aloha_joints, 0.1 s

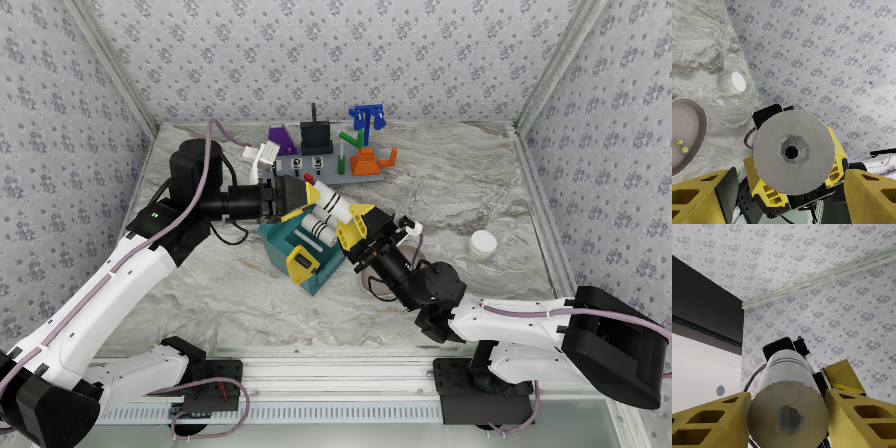R joints 60 71 20 72 16 105, 223 -23 308, 70 63 33, -1 48 -88, 36. L joints -28 65 60 -17 50 -50, 238 46 335, 20 -95 -25, -32 -31 90, 54. Camera -112 -3 855, 50 1 -86, 0 -100 -1
[-0.480, 1.134, 1.039, -0.295, 0.871, -0.875, 0.58, 1.039, 1.243, 0.347, 1.252, 0.287, 1.836, 0.38]

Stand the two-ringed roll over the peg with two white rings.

[-0.504, 1.176, 1.061, -0.236, 0.831, -0.893, 0.59, 1.040, 1.242, 0.347, 1.243, 0.286, 1.837, 0.00]
